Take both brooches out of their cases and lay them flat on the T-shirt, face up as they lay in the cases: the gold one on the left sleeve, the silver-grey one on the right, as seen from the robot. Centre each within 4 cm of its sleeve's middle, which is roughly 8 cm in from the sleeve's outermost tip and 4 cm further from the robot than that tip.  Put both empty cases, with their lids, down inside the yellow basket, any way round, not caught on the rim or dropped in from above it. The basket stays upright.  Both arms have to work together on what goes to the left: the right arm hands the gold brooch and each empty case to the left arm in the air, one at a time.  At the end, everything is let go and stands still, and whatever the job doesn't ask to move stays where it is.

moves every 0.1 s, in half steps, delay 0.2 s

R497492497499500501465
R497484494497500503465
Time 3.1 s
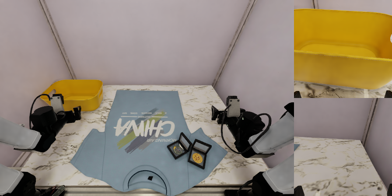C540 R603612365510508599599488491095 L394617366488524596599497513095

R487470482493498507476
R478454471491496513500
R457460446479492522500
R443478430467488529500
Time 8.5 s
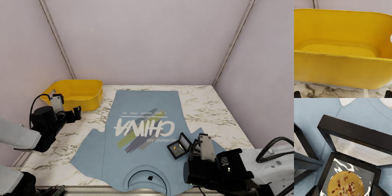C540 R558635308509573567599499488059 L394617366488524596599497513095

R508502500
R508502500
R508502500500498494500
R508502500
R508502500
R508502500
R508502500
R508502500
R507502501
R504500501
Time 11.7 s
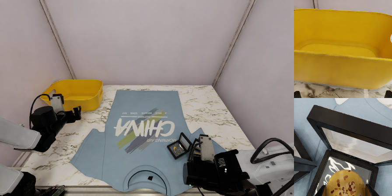C540 R559636308512573567599497486042 L394617366488524596599497513095

R474416473502494521506
R479432478502494516500
R488456486502498510500
R504496496500502492500
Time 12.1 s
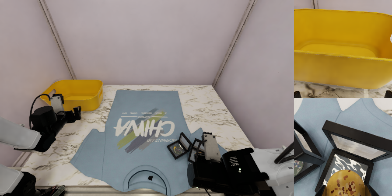C540 R557628305505573568599504489042 L394617366488524596599497513095

R506516497498502482500
R500514497500502486500
R494506497500500494500
R491494497
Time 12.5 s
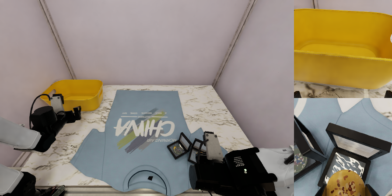C540 R558627304507573567599500489042 L394617366488524596599497513095

R489492498
R489492498
R489492498
R489492498
R489492498
R490492499
R490492499
R494494500
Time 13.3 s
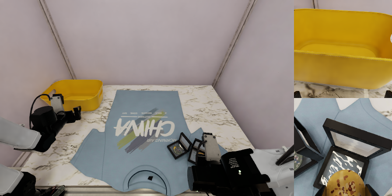C540 R559628304509573567599498489042 L394617366488524596599497513095

R496494499
R497496500
R497496500
R497496500
R497496500
R497496500
R497496500
R497496500
R497496500
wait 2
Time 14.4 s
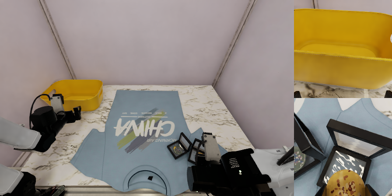C540 R558628304508573567599499489042 L394617366488524596599497513095

hold
hold
R497490503493498499500
R495482506487494499500
R486458512472482498500 L501496493
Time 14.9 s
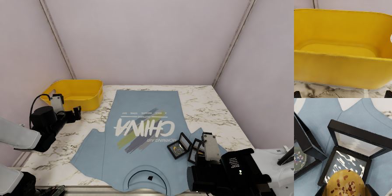C540 R557627304508574567599499489042 L394617366488524596599497513095

R482442516459472497500 L502494486
R472422524448452500500 L519484471497506494495
R461414524441434502500 L534476461495514487495
R450412527444412510500 L574464454489528473492
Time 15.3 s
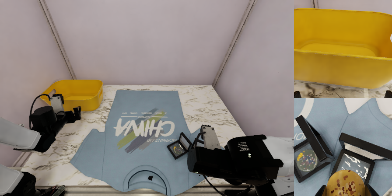C540 R555619307502581559600503492042 L394617365488524596599497513094

R436412528451396520500 L609468454480542460492
R422420528466386531500 L640484456464552450492
R410426528480384539500 L654490464456558445492
R399432534499384548500 L660490469447558442492
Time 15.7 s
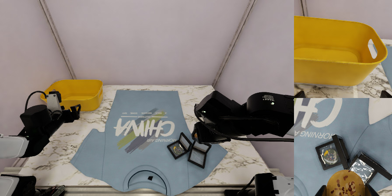C540 R550603315481591536598513517042 L404608360502523597599487501084

R392428542512390555500 L662490468443558444492
R386434557529396563500 L663486464437556444492
R381436575543402568500 L663478461436554445492
R381452586557408570500 L661478459430552448492
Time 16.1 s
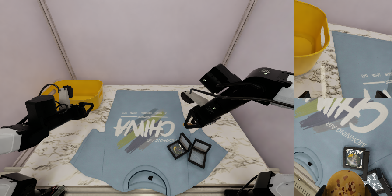C540 R540594322454587515577531555042 L427602357536535587590462478072

R381460594567414571500 L660476458428550451492
R384476591577420572500 L667468454422552454492
R391488587583426572500 L674462452416554455492
R408508572583434567500 L672458448414554460492
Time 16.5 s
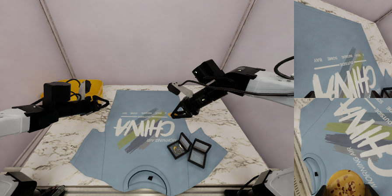C540 R526592334430571506543535583042 L451598354564544563571436472061

R424524560578442563500 L665460444411552466492
R450510541562458550500 L645468444418544473492
R470490526547470538500 L627474446426538480493
R479462508532480527500 L599490453442528486500
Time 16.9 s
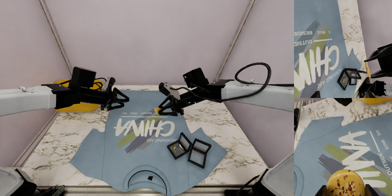C540 R513598344414550502512516598042 L478592351584547528552416483050

R481454496521484522500 L581496463453522492500
R489464495515486517500 L547498473469514495500
R490468496513488515500 L525494479479508496500
R491468497513488515500 L502490489489502498500
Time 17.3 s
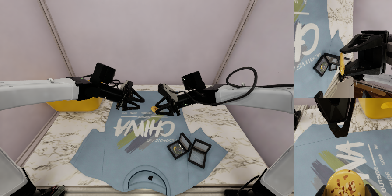C540 R511598346410543502505507600042 L495591347589545505546411498044

R493468499512490514500 L494488495494500497500
R493468499512490514500 L494488495
R492468500512490514500 L494488495
R492468500512490514500 L494488495
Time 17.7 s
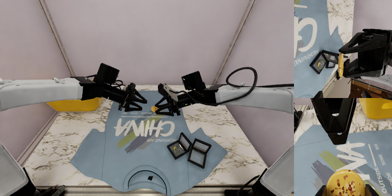C540 R510598346410543501505507600042 L496592346589546502545411502044

R492468500512490514500 L494488495
R493470499512490514500 L494488495
R493472499512490514500 L496488496
R493474499512490514500 L497488494
R494476500512492511500 L498488496
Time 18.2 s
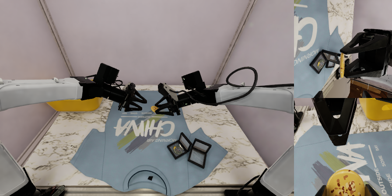C540 R510597346409542501504507600042 L496592346589545502545411503044

R496478502512492511500 L500488494
R496480502510494510500 L500488497
R496480502510494510500 L500488497
R496480502510494510500 L500488497
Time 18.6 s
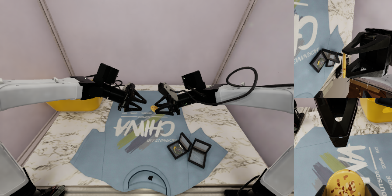C540 R510597346409541500503506600042 L496592346589545501545411504044

R496480502510494510500 L500488497
R496480502510494510500 L500488497
R496480502510494510500 L500488497
R496482502509494508500 L500490497
R497482500509494508500 L500492497
R497484500509494508500 L500496500
R499484501507494507500
R499486501507496507500
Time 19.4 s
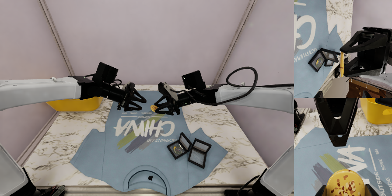C540 R510596346408540500502505600042 L495590345589545501545411503044

R499486501507496507500
R497488500506496505500
R499488501506496505500
R499488501506496505500
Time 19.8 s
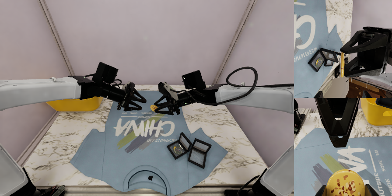C540 R509596346408539500501504600042 L495590345590545501545411503044

R499488501506496505500
R499488501506496505500
R497488500506496505500
R499488501506496505500
R499490501504496504500
R499490501504498504500
R499492501504498504500
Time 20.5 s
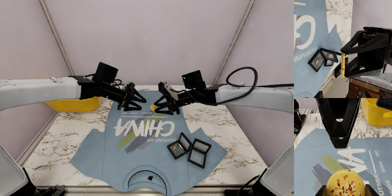C540 R509595346408539499501503600042 L495590345590545501544411503044

R499494499
R500494500
R500494500
R500496500
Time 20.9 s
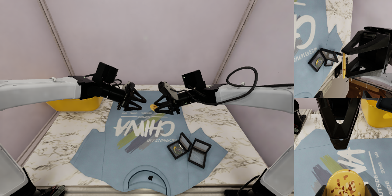C540 R509595346408538499500503600042 L495590345590545501544411503044

R500496500
R500496500
R500496500
R500496500
R500496497
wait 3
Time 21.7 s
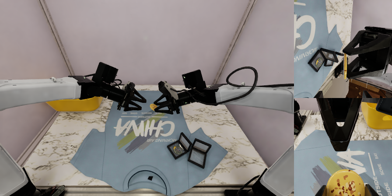C540 R509594346407537499500502600042 L495590345590545501544411503044

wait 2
L514502505503498500500
L527504512
L549508518506496500500
L566520523504496501500
L570534519503496503500
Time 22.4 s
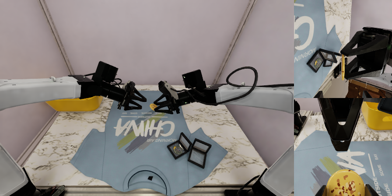C540 R509594346407537499499501600042 L496589346590544502544410502044

L563538515503494503500
L540528513503494503500
L524516512504494501500
L509506508503496500500
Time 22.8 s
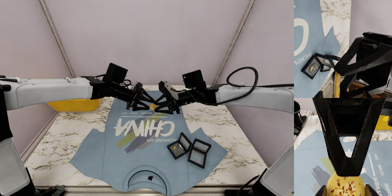C540 R509594346407537499499501600042 L505592347590544501544410502044

L500506500500498500500
L499510499
L499510499
L500510500
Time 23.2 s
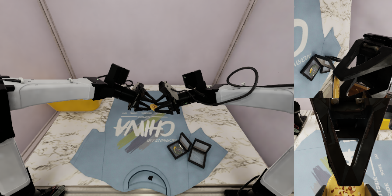C540 R509594345407537499499501600042 L506592347590544501544410502044

L499510499
L499510499
L500510500
L500510500
L500510500
L499510499
L499510499
L500510500
L500510500
L499510499
L499510499501500501495
L500510500501500501495
L500510500501500501492
L500510500500498500492
L499510499500498500492
L499510499500498500492
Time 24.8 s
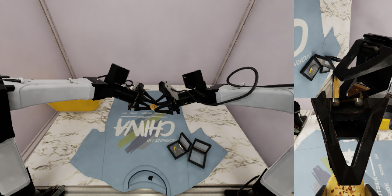C540 R509594345407537499499501600042 L506592347590544501544410502036

L499510499501500501492
L499510499501500501492
L499510499501500501492
L499510499501500501492
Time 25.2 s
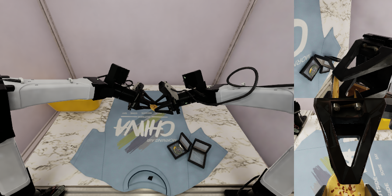C540 R509594345407537499499501600042 L506592347590544501544410502025

L500510497501500501492
L501510499501500501492
R499504501 L501508499501500501494
R499506501 L501506499503500500495
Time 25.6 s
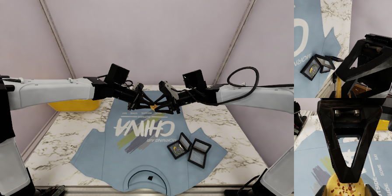C540 R509594345407537499499501600042 L506592347589545501545411503014

R499506501 L503506500503500500495
R500506503 L504504498504500498495
R500508503 L506502500
R500508503 L506504500
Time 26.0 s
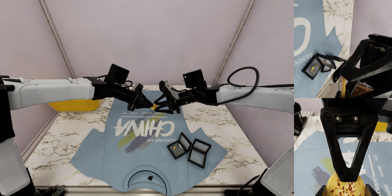C540 R509593345407536499499501600042 L505593347589546501546411504004

R499508501 L506504500
R499508501 L504504498
R499508501497500497520 L506504500504500498506
R500508503497500497520 L506504500
R499506501499500499515 L504504498
R499508501 L504506498
